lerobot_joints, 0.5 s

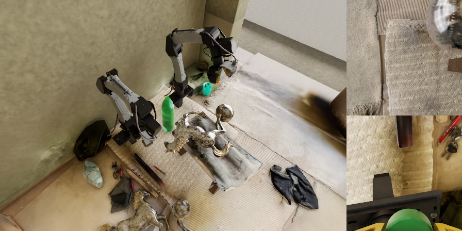R joints 3 71 59 -89 10 8, 144 -241 286, -16 -18 -97, -5 -98 19, 29. L joints 13 77 97 -83 6 12, 275 268 447, 47 2 -88, 1 -100 -1, 94. Camera 656 -494 1197, -42 42 -80, 71 71 0
{"right_j1.pos": 2.6, "right_j2.pos": 70.7, "right_j3.pos": 59.2, "right_j4.pos": -88.9, "right_j5.pos": 10.0, "right_j6.pos": 7.5, "right_grip.pos": 31, "left_j1.pos": 13.0, "left_j2.pos": 76.9, "left_j3.pos": 97.2, "left_j4.pos": -83.2, "left_j5.pos": 5.6, "left_j6.pos": 11.8, "left_grip.pos": 100}

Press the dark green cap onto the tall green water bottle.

{"right_j1.pos": 38.7, "right_j2.pos": 64.0, "right_j3.pos": 71.7, "right_j4.pos": -92.9, "right_j5.pos": -1.0, "right_j6.pos": 4.3, "right_grip.pos": 0, "left_j1.pos": 13.0, "left_j2.pos": 76.9, "left_j3.pos": 97.2, "left_j4.pos": -83.2, "left_j5.pos": 5.6, "left_j6.pos": 11.8, "left_grip.pos": 100}
